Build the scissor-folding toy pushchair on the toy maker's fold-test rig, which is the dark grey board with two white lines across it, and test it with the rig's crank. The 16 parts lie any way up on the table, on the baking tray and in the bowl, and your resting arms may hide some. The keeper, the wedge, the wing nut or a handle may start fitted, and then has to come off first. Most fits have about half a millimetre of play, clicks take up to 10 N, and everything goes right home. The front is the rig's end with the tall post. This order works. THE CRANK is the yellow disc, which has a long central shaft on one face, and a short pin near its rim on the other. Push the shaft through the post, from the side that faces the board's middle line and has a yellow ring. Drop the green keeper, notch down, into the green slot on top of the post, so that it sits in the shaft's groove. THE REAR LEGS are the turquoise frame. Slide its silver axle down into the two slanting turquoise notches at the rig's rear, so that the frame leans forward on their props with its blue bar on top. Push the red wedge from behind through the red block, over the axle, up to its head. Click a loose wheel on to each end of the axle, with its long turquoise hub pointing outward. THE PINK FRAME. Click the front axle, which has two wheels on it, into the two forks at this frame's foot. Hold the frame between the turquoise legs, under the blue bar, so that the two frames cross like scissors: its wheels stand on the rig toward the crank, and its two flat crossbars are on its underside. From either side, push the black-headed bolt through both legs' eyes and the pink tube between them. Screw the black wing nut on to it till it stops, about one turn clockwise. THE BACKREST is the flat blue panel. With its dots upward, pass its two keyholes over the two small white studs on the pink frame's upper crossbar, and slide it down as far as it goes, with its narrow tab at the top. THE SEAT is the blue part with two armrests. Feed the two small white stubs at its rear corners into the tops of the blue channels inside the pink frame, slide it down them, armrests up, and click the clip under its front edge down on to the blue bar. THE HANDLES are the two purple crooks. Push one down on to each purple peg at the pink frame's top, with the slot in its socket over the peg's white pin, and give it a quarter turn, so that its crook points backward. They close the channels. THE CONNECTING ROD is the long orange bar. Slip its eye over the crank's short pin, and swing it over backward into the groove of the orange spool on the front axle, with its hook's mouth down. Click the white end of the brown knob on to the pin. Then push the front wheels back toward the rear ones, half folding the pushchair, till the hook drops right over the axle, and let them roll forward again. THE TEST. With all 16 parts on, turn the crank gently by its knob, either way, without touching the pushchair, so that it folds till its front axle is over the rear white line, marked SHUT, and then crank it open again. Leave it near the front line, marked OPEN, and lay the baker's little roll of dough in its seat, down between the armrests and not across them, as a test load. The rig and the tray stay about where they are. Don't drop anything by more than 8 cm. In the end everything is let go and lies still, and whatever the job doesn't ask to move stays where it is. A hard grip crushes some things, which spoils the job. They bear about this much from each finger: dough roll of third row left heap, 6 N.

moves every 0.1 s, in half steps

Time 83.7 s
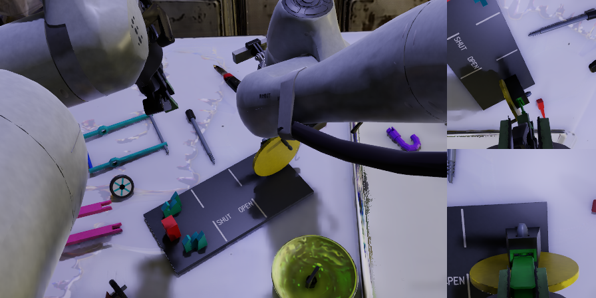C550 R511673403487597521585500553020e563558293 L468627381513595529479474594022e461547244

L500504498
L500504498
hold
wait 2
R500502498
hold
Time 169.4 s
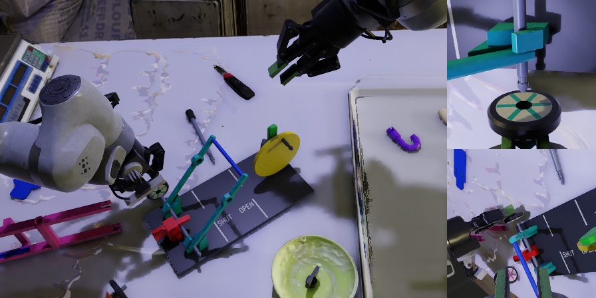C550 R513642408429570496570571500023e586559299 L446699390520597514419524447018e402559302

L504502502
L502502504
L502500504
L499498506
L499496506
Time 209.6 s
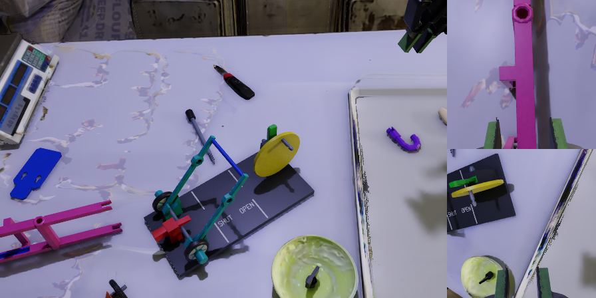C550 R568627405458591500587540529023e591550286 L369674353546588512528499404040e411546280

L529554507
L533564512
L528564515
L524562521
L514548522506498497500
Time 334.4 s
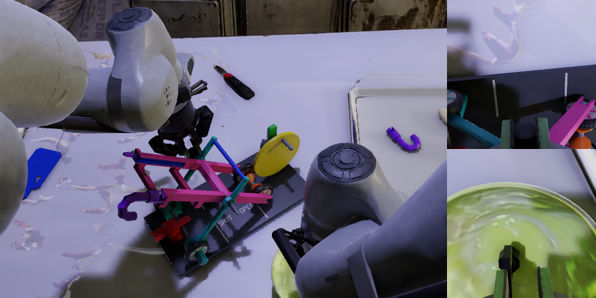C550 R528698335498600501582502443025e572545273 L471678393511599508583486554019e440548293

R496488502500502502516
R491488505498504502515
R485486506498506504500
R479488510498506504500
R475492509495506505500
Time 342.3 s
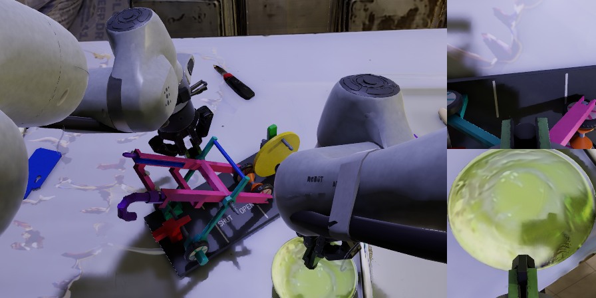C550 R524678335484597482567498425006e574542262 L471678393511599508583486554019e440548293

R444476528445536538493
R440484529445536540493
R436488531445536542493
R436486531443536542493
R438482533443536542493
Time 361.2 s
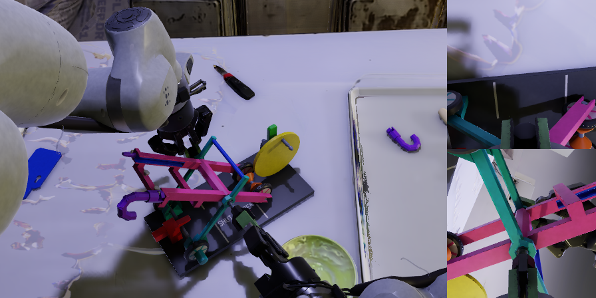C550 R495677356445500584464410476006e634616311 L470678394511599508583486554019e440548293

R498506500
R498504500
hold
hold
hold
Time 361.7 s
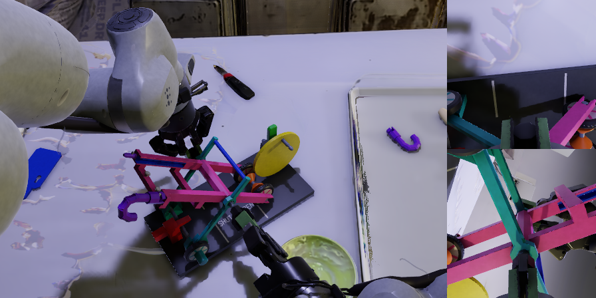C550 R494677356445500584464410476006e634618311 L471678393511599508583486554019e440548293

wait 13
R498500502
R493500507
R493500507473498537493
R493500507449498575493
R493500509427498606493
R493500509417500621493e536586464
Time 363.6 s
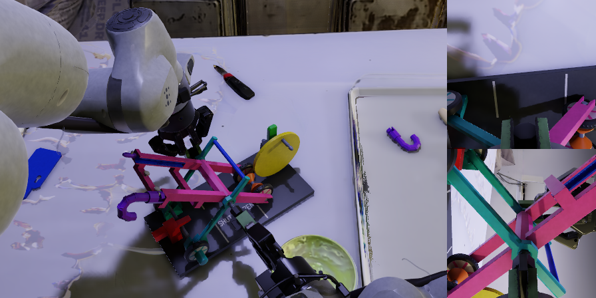C550 R494678356444500583496400497006e637622309 L471678393511599508583486554019e440548293

R493500509412502629493e532592464
R491500511410502632493
R490500513412502633493
R493500511412500633493e521588460
R493500511412502633493e517586460
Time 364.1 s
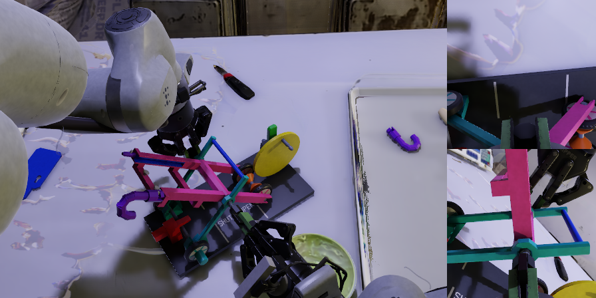C550 R494677356444501583566440545006e642636302 L470678393511599508583486554019e440548293

R495500511412502633493
R495500511412502633493
R495500511412502633493e503552474
R495500511412502633493e499534488
R497500512412502633493
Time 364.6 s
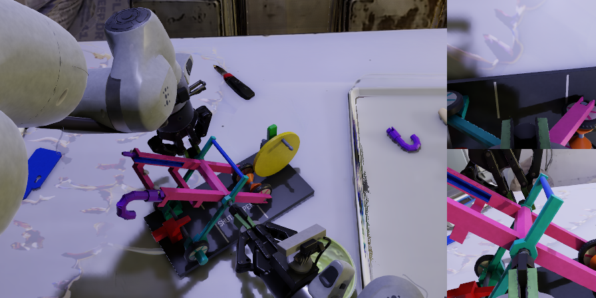C550 R493677356444501583578533552006e644645297 L470678393511599508583486554019e440548293

R497500512436500597493
R499500512463500558493e498504502
R499500510481500528493e498504502
R499500510490500515493
R499500510493500511493
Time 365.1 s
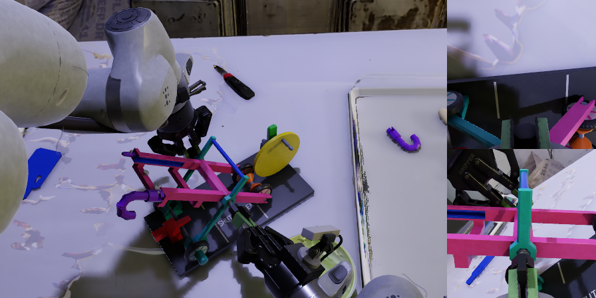C550 R493677356444500583563565542006e644645297 L470678393511599508583486554019e440548293

R499500510495500507493
R499500510497500506493
R499500510
R499500510
R499500510
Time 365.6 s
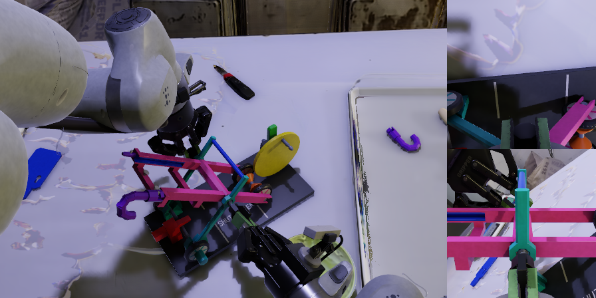C550 R493677356444500583561568541006e644645297 L470678393511599508583486554019e440548293

R499500510
R499500510485500522493
R499500510471500543493
R500502504475500537493e497484512
R502502498485500522493e496468520
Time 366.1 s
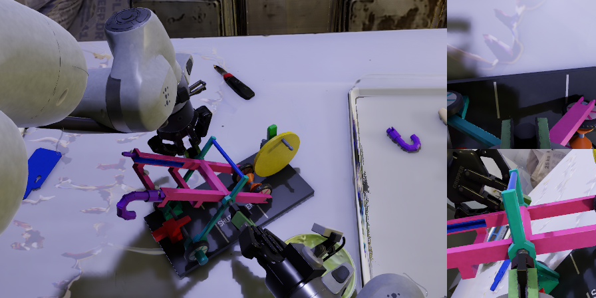C550 R493677356443501582550580534006e644646296 L470678393511599508583486554019e440548293

R502502498495500507523
R500502498500500500523
R500502498502500498523
R502502498502500496511
R504502500
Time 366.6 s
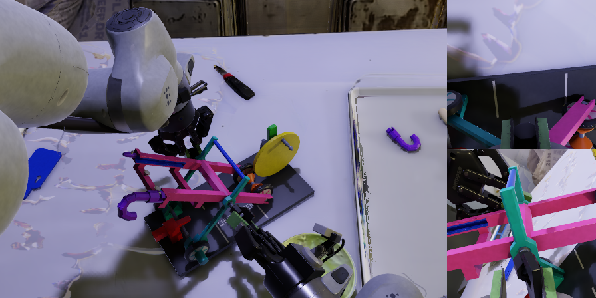C550 R492677356443501582546583531029e644646297 L471678393511599508583486554019e440548293

R506500501
R506500501
R506500499
R506500499
R504498496
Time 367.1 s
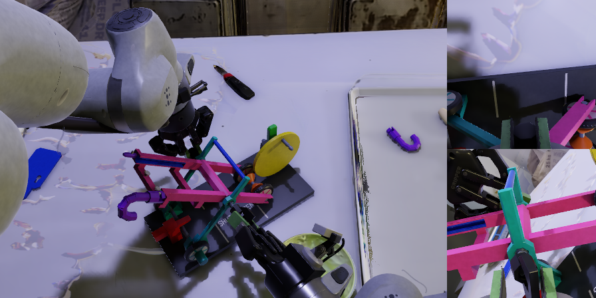C550 R493678356443500582547582532029e643642299 L471678393511599508583486553019e440548293

R504496496
R510494485
R515494474
R524494465
R533496462e527482475
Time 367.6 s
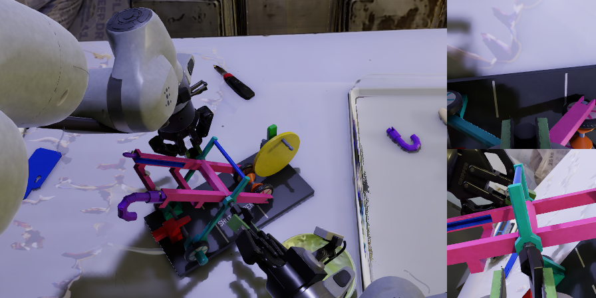C550 R493677353442500582547582533029e643638300 L471678393511599508583486553019e440548293

R534494472522504464500e512442501
R528490483549504429500
R519488490570502400500
R507492491578498384500e450354563
R499494492581496377500e436350563
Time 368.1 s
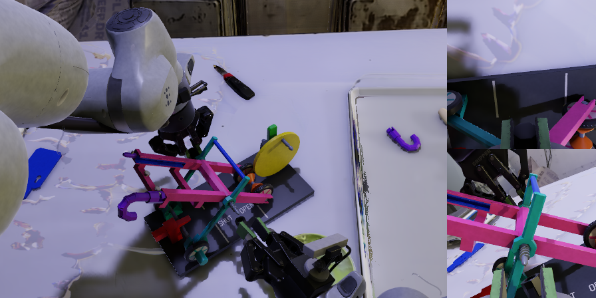C550 R497676351445500583574547549029e643627303 L471678393511599508583486553019e440548293

R496494496583496373500
R498496496583496373500
R502500498583498373500
R506502499583500373500e433394520
R508506501583500373500e438410513
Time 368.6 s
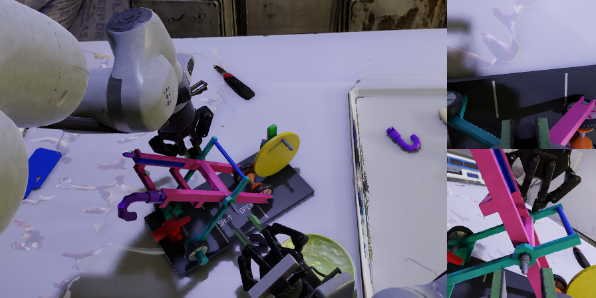C550 R495674350443499582570447548029e626601313 L471678393511599508583486554019e440548293

R510510503581502373500
R514514504581504373500
R512516503581504373500e443440503
R512518501581502373500e445446502
R513524506581502373500
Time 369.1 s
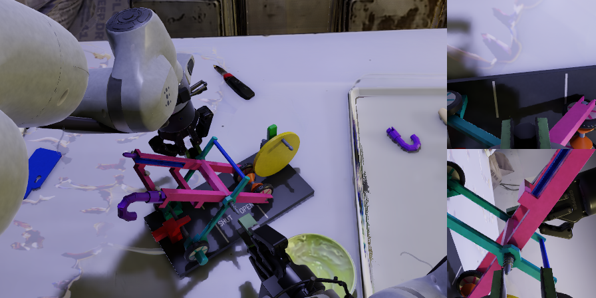C550 R495673350443499582506400502029e614587314 L471678393511599508583486554019e440548293

R517530508581504375500
R515528506557504410500e464476502
R511522505533504445500e484492502
R513522506511504471500
R519526508502506482500
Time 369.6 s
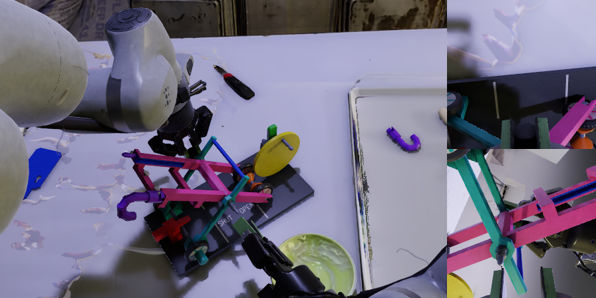C550 R494673350442497581465411472029e606581314 L470678394511599508583486554019e440548293

R519528508497508488500
R519528508497506490500
R517524506497506492500
R512520503496504496500
R506514503
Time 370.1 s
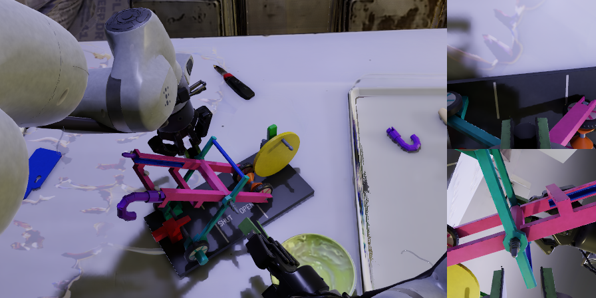C550 R497676351444500583460413472029e607581314 L470678394511599508583486554019e440548293

R500510500
R498506500
R496504500
R494502501
R494498501
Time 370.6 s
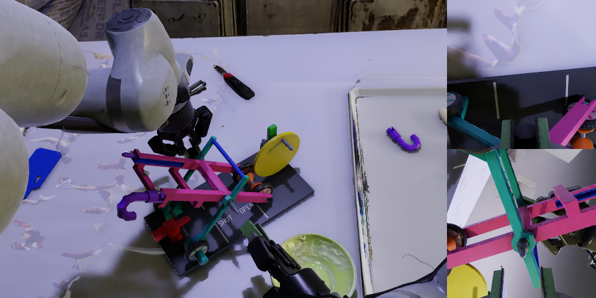C550 R497677350444502583459412475029e608583315 L470678394511599508583486554019e440548293

R496496504
R495494505
R497494508
R497494506
R498496504
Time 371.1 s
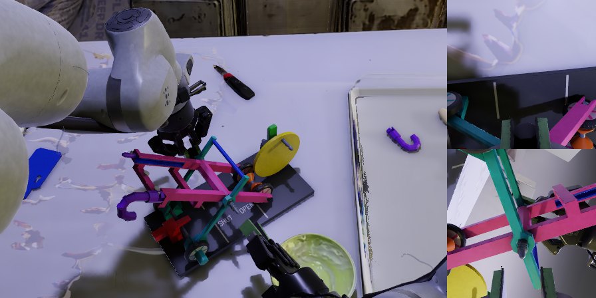C550 R497677351445501583459412474029e609584315 L470678394511599508583486554019e440548293

R498496500
hold
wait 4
R508488501498494502500
R520476504495490505500
R531466510493486507500e567462447
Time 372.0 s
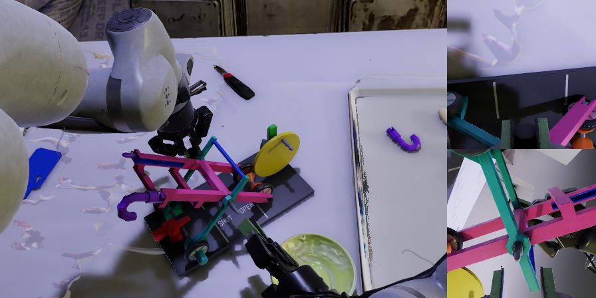C550 R497676351442501582461412474029e611583313 L470678394511599508583486554019e440548293

R545458515493484509500e575450430
R553456514491484511500
R555456511491484511500
R552454502488480513500
R549452498488476513500e523416406
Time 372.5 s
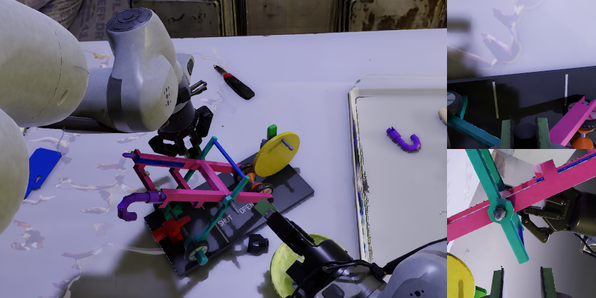C550 R504668356435500576470408474029e625577301 L471678394511599508583486554019e440548293

R556446501486470514500e519410393
R568442508482468518500
R581444516480464520500
R586448522478464520500
R585456528476462519500
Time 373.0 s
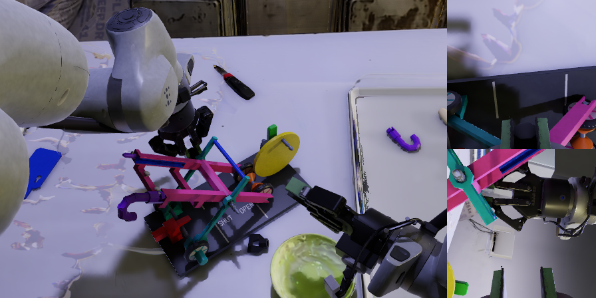C550 R516658358421497561486404476029e633568284 L471678393511599508583486554019e440548293

R579460531475462521500
R552472524480470516500
R544480523480472516500
R534486518480474516500
R534488518482474516500
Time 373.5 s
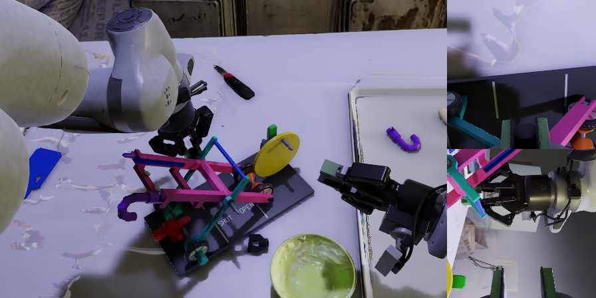C550 R529653362410494543499401485029e637566274 L471678393511599508583486554019e440548293

R534486520484478516500
R530486520486482516500
R522488517486484514500
R514488514488486515500
R509488511490486515500
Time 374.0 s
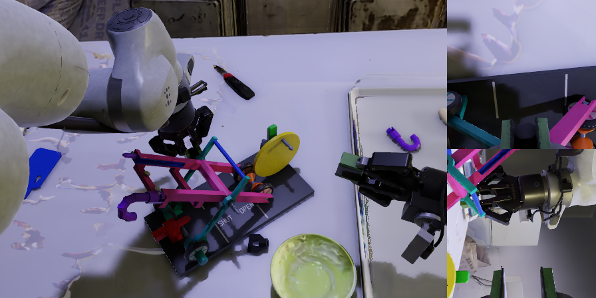C550 R537652364407492535505401490029e638567274 L471678393511599508583486554019e440548293

R505490511490486515500
R505490513490486515500
R504490515490486515500
R499490512490490513500
R495490511493492511500
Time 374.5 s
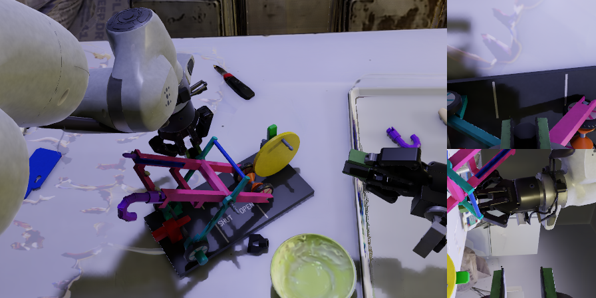C550 R539652365405490531508401493029e639569275 L471678393511599508583486554019e440548293

R489492507493494509500
R489492505493494509500
R489492505493494509500
R489492505493494509500
R491494505495496507500
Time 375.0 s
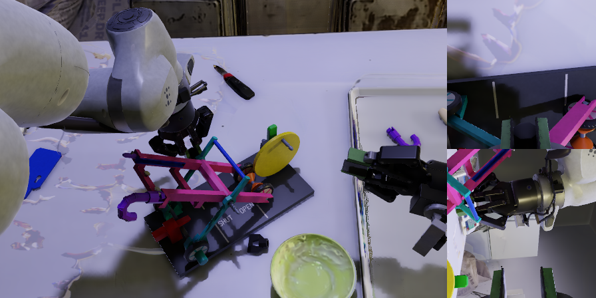C550 R539651365405488529511401495029e639569276 L471678393511599508583486554019e440548293

R493496505497498506500
R498496504
R500498500
hold
hold
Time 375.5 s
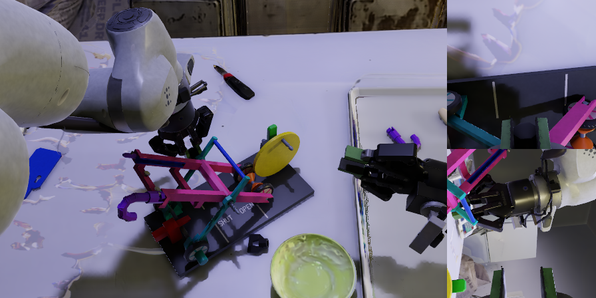C550 R538651366405486529513401497029e640571278 L471678393511599508583486554019e440548293

hold
hold
R524500503 L500498498500500500515
R545502507 L500498498500500500515
R567502512 L496474498500500500515
R579502515 L495450495500500500508
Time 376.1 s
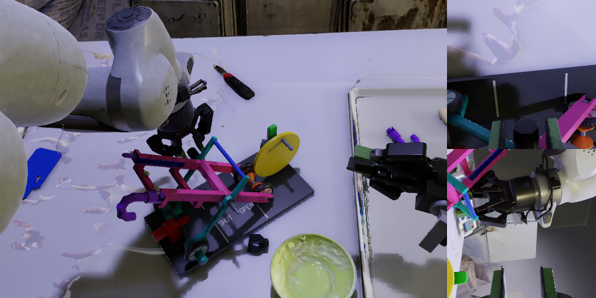C550 R543652367405486528513401496029e641571277 L470677393511599507583486554034e440548292

R583502516 L495422493500502500521
R581500516 L495404493500506500521
R577500515 L513398489500532504521
R573500515 L531398490499556508509
R551500510 L550416486499578510500
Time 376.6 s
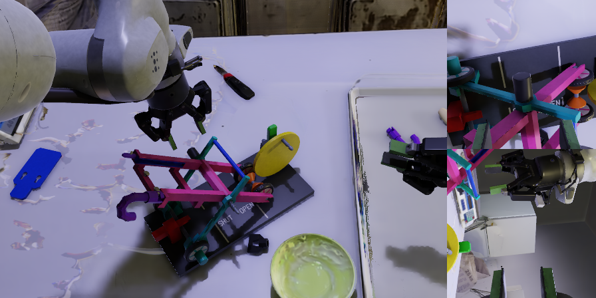C550 R556653370405486529513401496029e643572274 L471661390511599505588488545055e438544282

R529498507 L562434483497588510500
R510496503 L565462475497594512500
R500496500 L562480469497596512500
R500496500 L559496463497596512500
R500496500 L557504456497596512500
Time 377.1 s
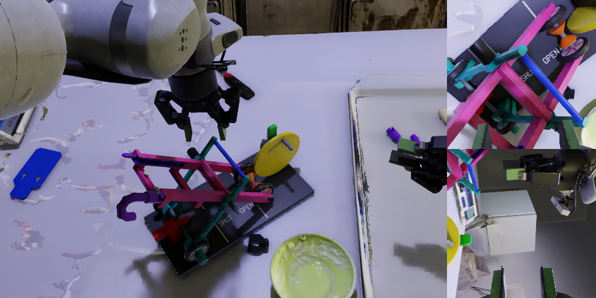C550 R560653370405486529513401496029e643572274 L482651381504600498599496486055e439543278

R500496500 L558508450497596510500
R500496500 L557510446497596510500
L555512442497596510500
L553514440497596512500
L552516438497596512500
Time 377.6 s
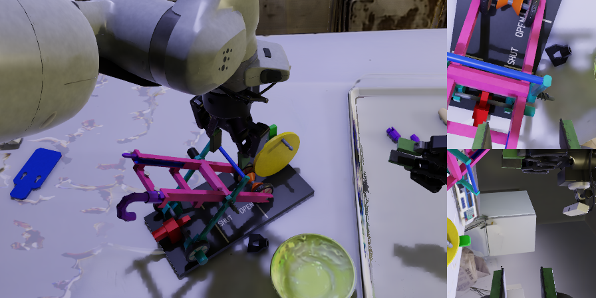C550 R560653370405486529513401496029e643572274 L493652369495600495575501434055e442542276

L552516436497596512500
L551524440495596509500
L551530442495596509500
L548550451495596509500
L549568459495594509500
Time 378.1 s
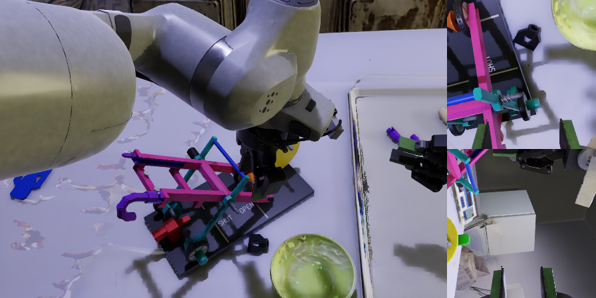C550 R560652371405486529513401496029e643572274 L501656358485599497532502405055e443542273

L545590477497584508500
L543608493498572504500
L538616504496558502500
L533616510496548502500
L527602513496534500500
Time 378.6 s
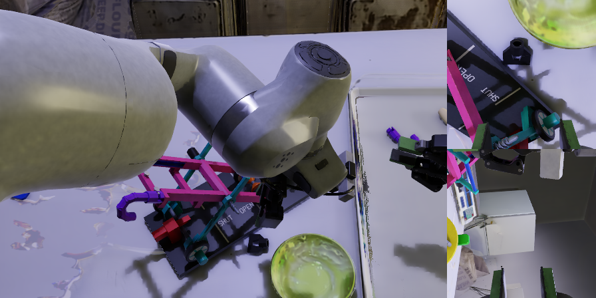C550 R560652371405486529513401496029e643572274 L504670354479598503492501400055e447544278

L525590513496524498500
L519578510496518496500
L515572512498514496500
L511570511499510494500
L507570511499508494500
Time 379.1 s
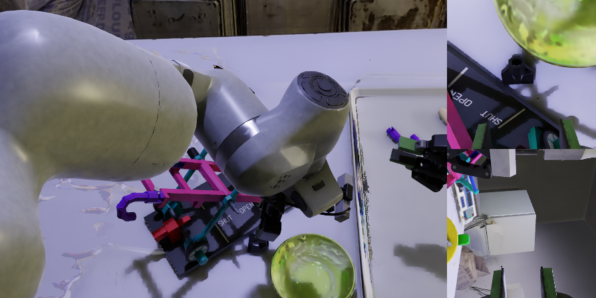C550 R560652371405486529513401496029e643572274 L504683354478598503484500401055e451547285

L507570511499506494500
L507572511498506496500
L511558509500504496500
L515544508501504494500
L517530508501502494500
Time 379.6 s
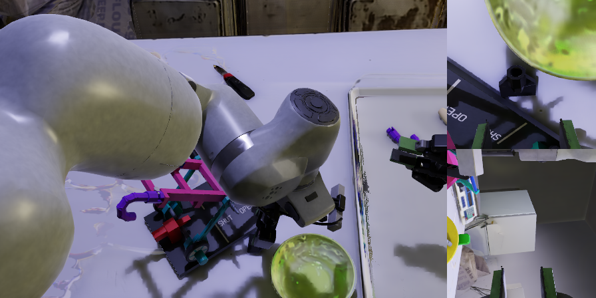C550 R560652371405486529513401496029e643572273 L503690355478598503482499402055e453549290

L519522508501502494500
L517520508
L517520508
L515518506
L510516503
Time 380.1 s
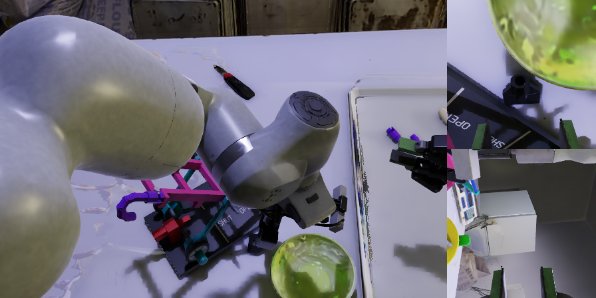C550 R560652370405486529513401496029e643572273 L504692355480598504482500402055e453550291

L506510503
L504504504
L504498504
L504494504
L504494502
